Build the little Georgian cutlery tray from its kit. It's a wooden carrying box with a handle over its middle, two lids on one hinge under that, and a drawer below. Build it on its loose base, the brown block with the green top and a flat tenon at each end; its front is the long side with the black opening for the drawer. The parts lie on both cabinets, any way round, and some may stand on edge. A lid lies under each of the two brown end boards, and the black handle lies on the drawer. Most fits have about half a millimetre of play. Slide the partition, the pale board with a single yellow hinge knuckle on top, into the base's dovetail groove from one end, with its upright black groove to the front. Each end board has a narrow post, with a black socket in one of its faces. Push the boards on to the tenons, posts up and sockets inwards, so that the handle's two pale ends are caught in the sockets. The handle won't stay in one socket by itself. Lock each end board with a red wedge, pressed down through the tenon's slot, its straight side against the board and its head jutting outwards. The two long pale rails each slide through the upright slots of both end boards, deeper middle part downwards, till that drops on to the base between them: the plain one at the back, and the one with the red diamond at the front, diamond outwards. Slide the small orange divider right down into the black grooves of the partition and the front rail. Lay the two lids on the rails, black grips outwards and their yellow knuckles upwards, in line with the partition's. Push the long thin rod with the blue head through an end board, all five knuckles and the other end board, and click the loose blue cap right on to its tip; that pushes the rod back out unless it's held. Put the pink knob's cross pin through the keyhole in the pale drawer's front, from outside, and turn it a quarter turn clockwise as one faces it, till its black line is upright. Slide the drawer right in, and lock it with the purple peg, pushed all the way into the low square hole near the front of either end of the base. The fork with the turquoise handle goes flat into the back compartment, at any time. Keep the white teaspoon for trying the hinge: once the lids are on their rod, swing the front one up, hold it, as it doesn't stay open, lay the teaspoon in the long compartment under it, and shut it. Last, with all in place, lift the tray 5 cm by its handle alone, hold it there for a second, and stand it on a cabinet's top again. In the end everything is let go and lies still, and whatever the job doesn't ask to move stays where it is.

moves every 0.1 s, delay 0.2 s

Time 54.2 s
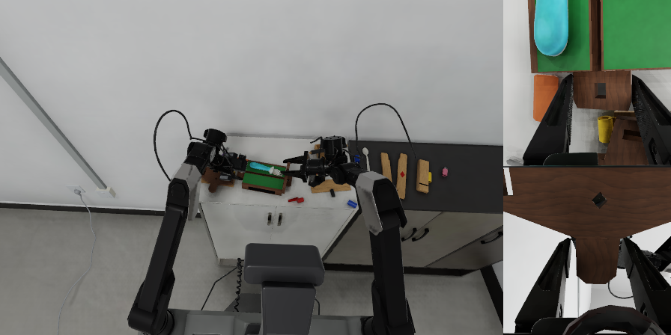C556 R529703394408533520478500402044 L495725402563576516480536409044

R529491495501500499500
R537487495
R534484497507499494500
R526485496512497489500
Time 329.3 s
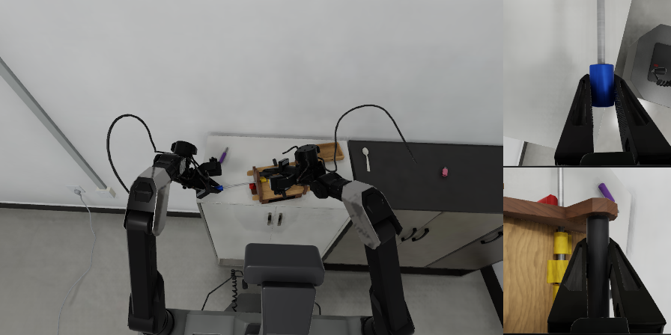C556 R512702387420547537487426566017 L475714377562577513521500402018

R500507498 L498501500
R500507498
R500507498
R500507498
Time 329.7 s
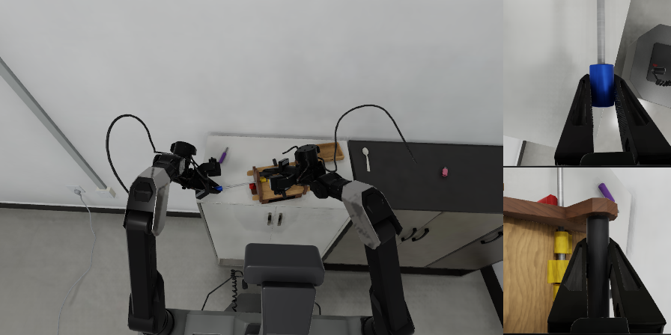C556 R512702387420547537487426566017 L474714377562577513521500402018

R500507498 L501499501500500502500
R500507498 L503498503500501502500
R500507498 L507498504
R500507498 L510499505
R500507498 L511499504
R500507498 L511499504
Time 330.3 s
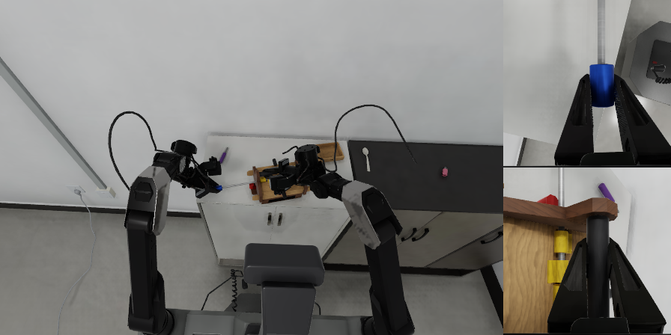C556 R512702387420547537487426566017 L474714377561578512521499402018

R500507498 L512498504
R500507498 L514498505
R500507498 L500500500500500500500
R499507497 L500500500
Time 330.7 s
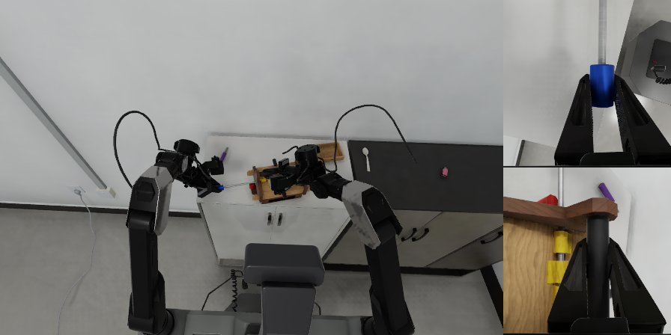C556 R513702387420547537487426566017 L475714378559579513522499402018

R499507497
R499507497 L502499501
R499507497 L502500500
R499507497 L499500499
